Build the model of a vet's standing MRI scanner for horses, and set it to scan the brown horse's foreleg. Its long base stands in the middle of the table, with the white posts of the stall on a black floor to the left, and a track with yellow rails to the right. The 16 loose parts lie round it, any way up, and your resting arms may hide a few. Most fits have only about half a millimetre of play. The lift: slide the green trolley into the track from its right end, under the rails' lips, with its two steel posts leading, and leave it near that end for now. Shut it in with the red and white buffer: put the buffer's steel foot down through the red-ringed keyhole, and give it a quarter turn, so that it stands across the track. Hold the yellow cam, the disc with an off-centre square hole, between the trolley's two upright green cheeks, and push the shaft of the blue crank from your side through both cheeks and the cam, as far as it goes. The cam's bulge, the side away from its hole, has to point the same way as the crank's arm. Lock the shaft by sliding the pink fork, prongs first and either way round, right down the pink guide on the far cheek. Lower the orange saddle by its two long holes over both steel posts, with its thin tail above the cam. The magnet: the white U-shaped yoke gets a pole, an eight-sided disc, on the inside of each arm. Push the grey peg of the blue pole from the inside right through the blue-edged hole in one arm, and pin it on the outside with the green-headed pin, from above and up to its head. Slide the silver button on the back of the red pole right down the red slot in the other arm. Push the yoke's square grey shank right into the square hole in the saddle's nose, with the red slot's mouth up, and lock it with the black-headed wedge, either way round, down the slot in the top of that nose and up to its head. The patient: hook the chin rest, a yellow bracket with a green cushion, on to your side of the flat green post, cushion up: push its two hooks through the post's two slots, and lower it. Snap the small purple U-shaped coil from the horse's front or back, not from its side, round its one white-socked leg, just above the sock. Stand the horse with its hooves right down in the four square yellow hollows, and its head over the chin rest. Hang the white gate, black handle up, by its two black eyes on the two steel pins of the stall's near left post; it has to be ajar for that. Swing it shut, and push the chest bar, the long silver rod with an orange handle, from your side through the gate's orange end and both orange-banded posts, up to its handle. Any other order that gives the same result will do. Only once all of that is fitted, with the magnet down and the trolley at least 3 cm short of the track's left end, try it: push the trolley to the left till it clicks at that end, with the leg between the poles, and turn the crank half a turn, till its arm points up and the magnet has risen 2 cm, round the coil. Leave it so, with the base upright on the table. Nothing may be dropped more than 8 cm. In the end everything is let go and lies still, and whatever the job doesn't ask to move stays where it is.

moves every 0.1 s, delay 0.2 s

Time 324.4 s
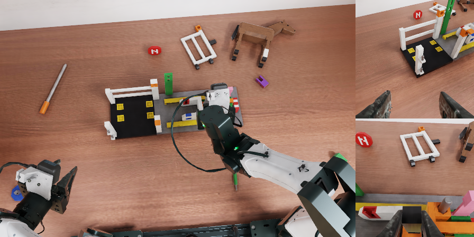C571 R527699337489550586599499514016 L439675283531545584594501465040

R501504499
R500504499
R500504499
R501503499
R500503499
R500503499
R500503499
R500502499
R500502499
R500502499
R500502499
R500502499
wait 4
R501502500
R501503502
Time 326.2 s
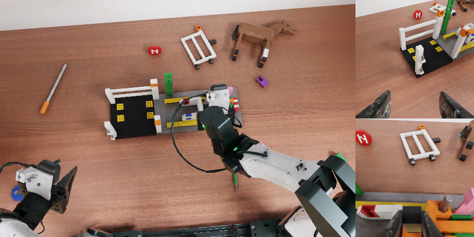C571 R527699337489550586599498514015 L439675283531545584594501465040

R501505502500500500490
R500506501
R500503501
hold
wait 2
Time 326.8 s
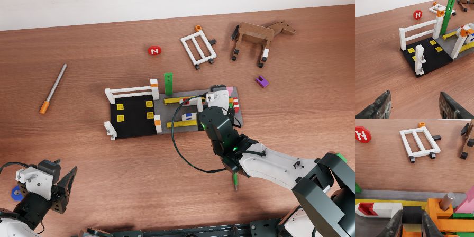C571 R527701337489550586599498514015 L439675283531545584594501465040

R500504501
R501507501
R501506500499500501490
R501505500
R500507501
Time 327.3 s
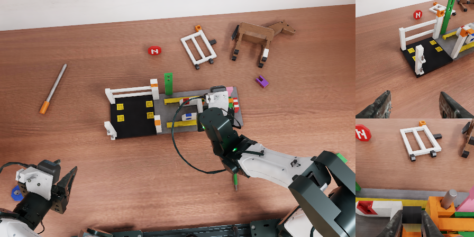C571 R527703337488550586599498515015 L439675283531545584594501465040

R500508501
R501507501
R501505500
R501503500
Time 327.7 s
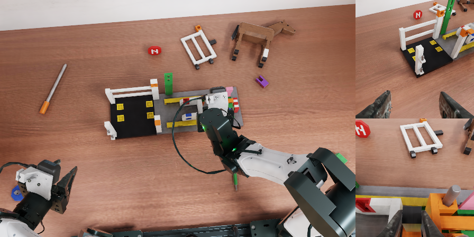C571 R527705337488551585599498515015 L439675283531545584594501465040

R501503501
R501503500
R501503500
R501502500
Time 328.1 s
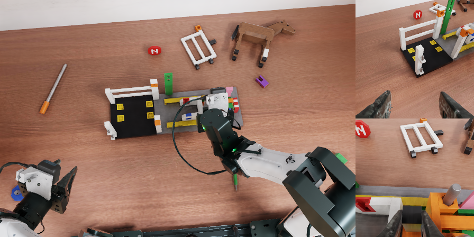C571 R527705337488550585599499515015 L439675283531545584594501465040

R501502500
R501502500
R501502500
R501502500
R501502500
R501502500
R501502500
R500502500
R501502500499500500514
R501502500499500500512
R500501500500500501508
R500496502
R501496501
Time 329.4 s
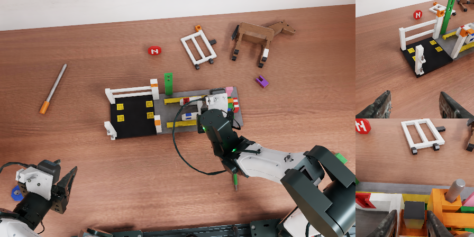C571 R527707337487552585599499516026 L439675283531545584594501465040

R501496501
R501496501
R501497501
R501497501
R501497501
R501497501
R501497501
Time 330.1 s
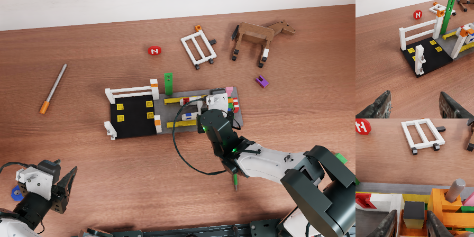C571 R527707337487552585599500516026 L439675283531545584594501465040

R501497501
R501497501
R500497501
R500497501
R501497501
R501497501
R500497501
R500488495 L494507499493498497532
R499478489500499500500 L488514498486496494532
R500468486 L483519497480494492515
R499462487502498502500 L478520496477493492500
R508466491500496502514 L479516496478493494500
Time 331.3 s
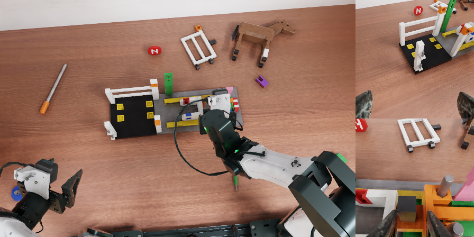C571 R530704335489554584599498514026 L437678283531549581594493468072

R518472495498494501514 L480515495480493496500
R526477498496492501507 L481513495481493497500
R515485499497492500500 L485509497486495499500
R511487493497489501500 L485508497487495499500
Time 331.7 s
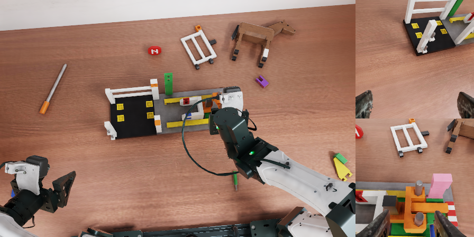C571 R537695333491555583599498513039 L432684281531562572595478477072

R515488487495488500500 L483509497486495500500
R523484485495487501500 L480510498485494500500
R509484491498488502500 L484507498488495500500
R505486486499486503500 L484507497488494500500
